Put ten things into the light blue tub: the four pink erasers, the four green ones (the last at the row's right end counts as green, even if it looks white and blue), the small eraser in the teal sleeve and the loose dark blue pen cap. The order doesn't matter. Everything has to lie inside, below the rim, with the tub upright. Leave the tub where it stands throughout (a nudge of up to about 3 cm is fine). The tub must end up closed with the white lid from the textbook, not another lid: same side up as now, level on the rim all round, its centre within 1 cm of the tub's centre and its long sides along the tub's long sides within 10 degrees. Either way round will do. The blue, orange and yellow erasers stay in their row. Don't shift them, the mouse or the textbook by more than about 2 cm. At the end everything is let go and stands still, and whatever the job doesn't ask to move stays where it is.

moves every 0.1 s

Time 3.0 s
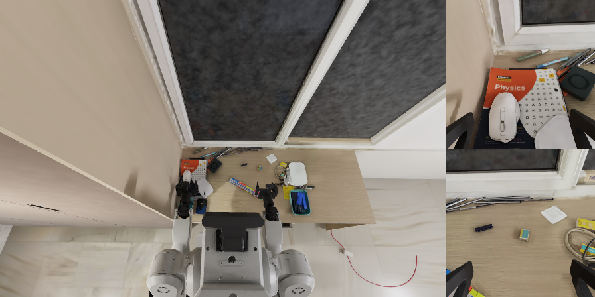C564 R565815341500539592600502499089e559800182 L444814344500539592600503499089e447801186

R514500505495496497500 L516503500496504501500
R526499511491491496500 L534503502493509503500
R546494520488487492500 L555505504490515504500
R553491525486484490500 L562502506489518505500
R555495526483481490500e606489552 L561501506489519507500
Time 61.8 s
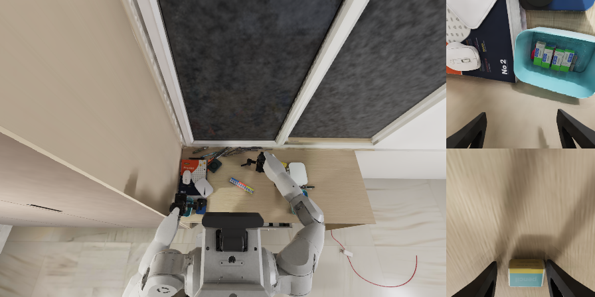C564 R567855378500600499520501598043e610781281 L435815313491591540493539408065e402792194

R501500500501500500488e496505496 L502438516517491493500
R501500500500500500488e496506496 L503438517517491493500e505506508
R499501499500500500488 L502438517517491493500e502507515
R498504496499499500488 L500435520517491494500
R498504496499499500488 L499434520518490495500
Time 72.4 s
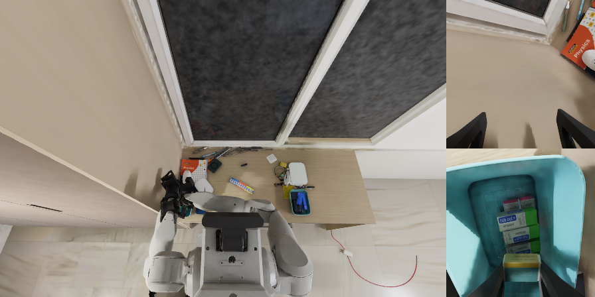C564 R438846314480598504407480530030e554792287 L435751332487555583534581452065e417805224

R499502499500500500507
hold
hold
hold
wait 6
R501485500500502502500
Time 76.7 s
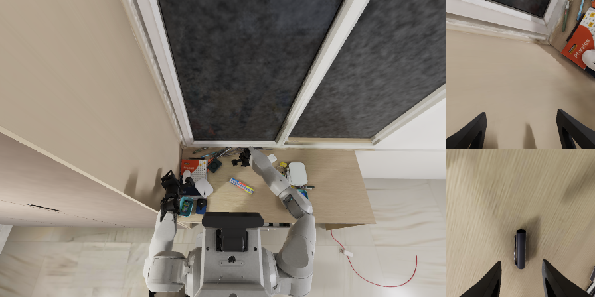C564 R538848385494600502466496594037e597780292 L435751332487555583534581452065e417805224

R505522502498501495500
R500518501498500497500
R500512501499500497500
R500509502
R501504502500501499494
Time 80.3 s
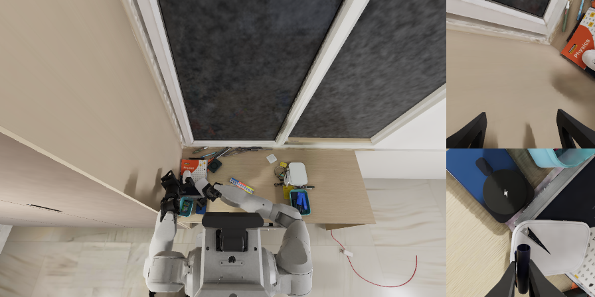C564 R471834325472596509429474566012e585793279 L435751332487555583534581452065e417805224

R442493464503482499500
R442494464503483498500
R442496463503483498500
R443500464503483498500
R447503468503483498500
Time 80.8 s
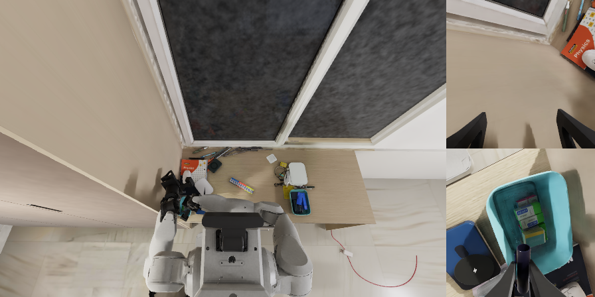C564 R443834307473596505412473540012e565794284 L435751332487555583534581452065e417805224

R466515481502487495500
R482526493501490492500
R495527501500496494500
R501523505500500497500
R502516502e500499501
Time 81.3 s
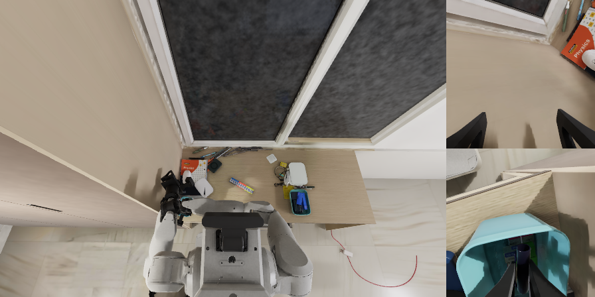C564 R435844303480598504406480529012e554793286 L435751332487555583534581452065e417805224

R501512500e500499502
R502508501500500499514
R501503501500500499511
R501501501500500500507
hold
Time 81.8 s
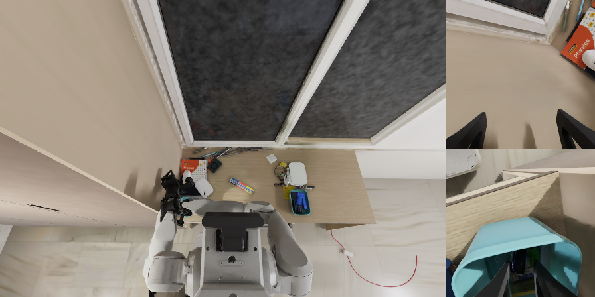C564 R436846303480598504406480528022e554793286 L435751332487555583534581452065e417805224

hold
R501501501
R501501501
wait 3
R502486501499497503500
R503472502499495506500
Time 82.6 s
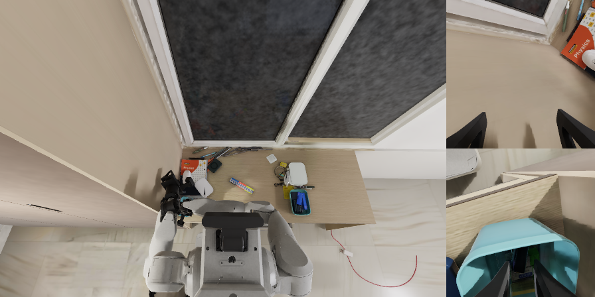C564 R436846302479598503406479527022e555793286 L435751332487555583534581452065e417805224

R509463510500492510500
R514462517500490513500
R528480528500489513500
R526497525500494508500
R534508530500494507500
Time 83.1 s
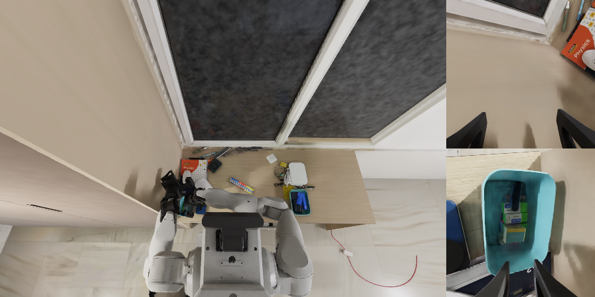C564 R443831312459591498410459513022e571790290 L435751332487555583534581452065e417805224

R521504518500494506500
R527503526499492509500
R537505538499488513500
R546507550499488516500
R556512559501490513500
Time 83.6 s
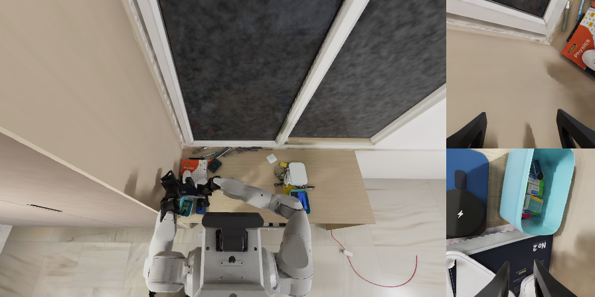C564 R458832328438577484422437496022e589784291 L435751332487555583534581452065e417805224

R552512553500489513500
R548510549499487514500
R540513544499487515505
R537520540499488514505e507460537
R525526528500490511500e498459542
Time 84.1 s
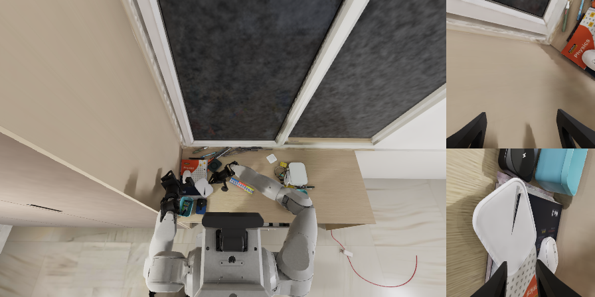C564 R477838346425560471442420484026e598776296 L435751332487555583534581452065e417805224

R517528522500490510500e488468537
R512526521501492507500e483477529
R507525514501494505500e481487521
R501517509502496503500
R495510504
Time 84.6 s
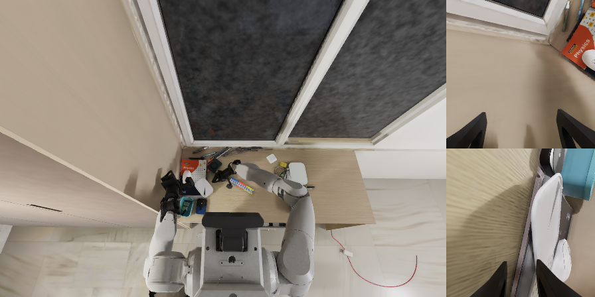C564 R481849351424554464451416478026e593768306 L435751332487555583534581452065e417805224

R494503500
R496502498
R499502498
R499502499
R499502498
R499502498
R499502499
R499503498
R492502495
R484502491
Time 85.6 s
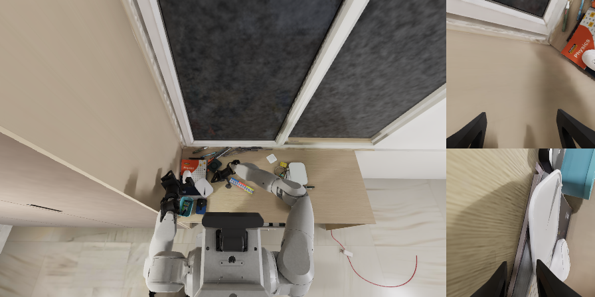C564 R479849351423553464452415477026e592769306 L435751332487555583534581452065e417805224

R481502489
R480500488
R485500491
R489501493
R494501496500500500494
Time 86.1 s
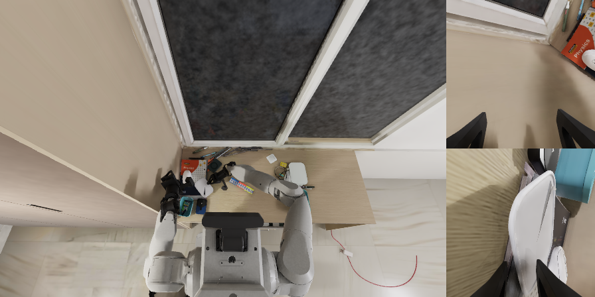C564 R473849348423553464452415477026e589770306 L435751332487555583534581452065e417805224

R496501497500499500494e497498503
R497501497500499500488e498497503
R497501499500500500488
R497499500500500501490
R499501500501500500493
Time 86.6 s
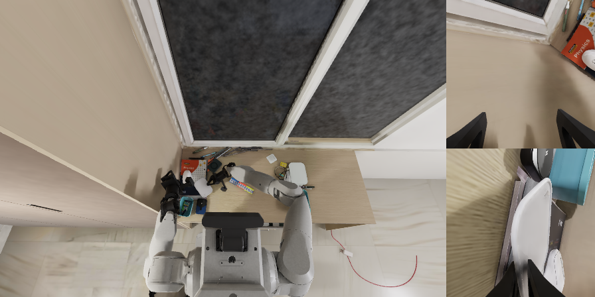C564 R472849346422550463454414480011e589770306 L435751332487555583534581452065e417805224

R499502500501500499493
R500503500501500498494
R501505499501499498494
R502506499501499498495
R502506499501499498504
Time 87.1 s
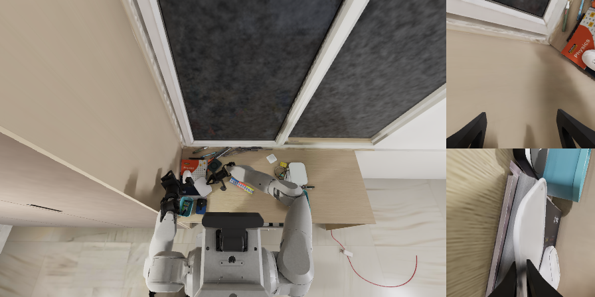C564 R471847347421549463455413480008e589770306 L435751332487555583534581452065e417805224

R502492499499502503500
R502477500497505509500
R503465498494507514500
R504460498493508516504
R499468485494513514504
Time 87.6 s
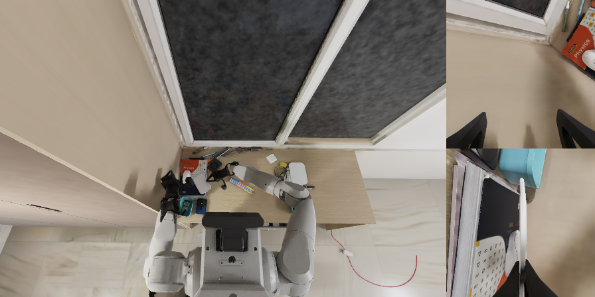C564 R470831349410531471471405488004e597770302 L435751332487555583534581452065e417805224

R491472472495517511500
R484486452497520505500e534515464
R481497442498523501500e528520458
R478498439498522501500
R486500457498514501500
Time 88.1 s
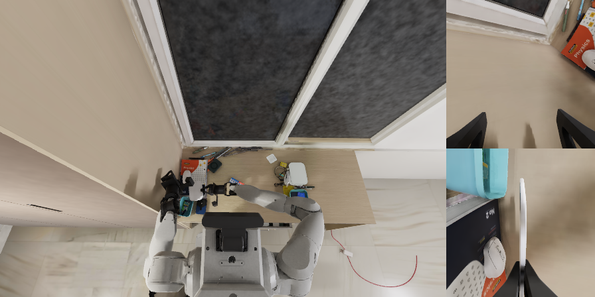C564 R462826328403524505476403500004e609778285 L435751332487555583534581452065e417805224

R484498460498513501500
R490498479500511500500
R484492467500514502500
R481497458500518500500
R484499461498513501500
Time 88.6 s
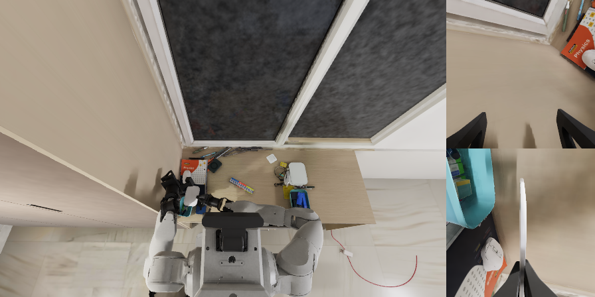C564 R456823316408523533478403505004e609786273 L435751332487555583534581452065e417805224

R484508462497507501500e487521472
R488514476499510500500
R492514488500509500500
R494517489499503500500
R496514495499501500500
